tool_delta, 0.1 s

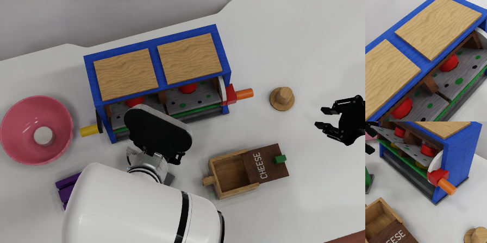R 264 785 246, -59 75 29, 44 -1 90, 27. L -34 801 214, 12 82 56, 90 15 -41, 49. Camera 947, 0 96 29, 100 0 0

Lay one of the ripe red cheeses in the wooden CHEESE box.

R504509491493501509501 L513469496516511475501
